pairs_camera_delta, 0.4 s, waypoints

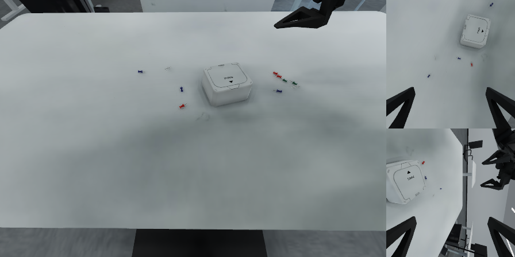R 164 -242 259, -92 32 21, -35 -52 -78, 100. L -106 -223 200, 37 29 88, 49 74 -46, 99. Base. Camera 288, -1 -51 -86

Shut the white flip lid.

R: position x=+8 y=-8 z=-13 rotation rx=+0.4 ry=+0.3 rz=-0.1 grip=+1 | L: position x=+1 y=+0 z=+0 grip=+1 | base forward=+0 left=+0 turn_left=+0.0
